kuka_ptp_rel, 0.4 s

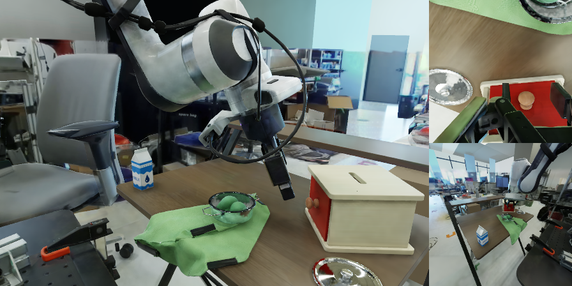R joints 23 35 -22 -117 -19 166 69, 657 1 87, 28 -25 -93, 69 72 2, 50. Camera 254 -325 309, 56 78 -26, 81 -58 0

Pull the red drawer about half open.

PTP_REL {A1 -3.40, A2 2.06, A3 2.01, A4 2.43, A5 0.02, A6 0.76, A7 -3.45}
GRIP(49.8)
